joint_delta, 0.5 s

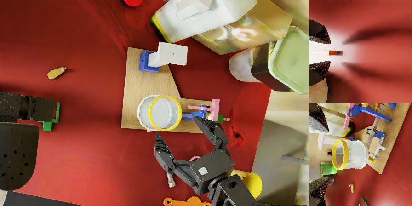R joints 56 -153 -41 -133 56 12 42, 426 28 194, 57 43 -70, -61 79 -1, 92. L joints -41 70 -73 -113 -42 62 -88, 344 474 29, -7 42 -91, -99 -17 0, 37. Camera 366 336 868, 12 -35 -93, 28 -89 37

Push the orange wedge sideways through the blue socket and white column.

R500500500500500500500501 L512496501521518493532463
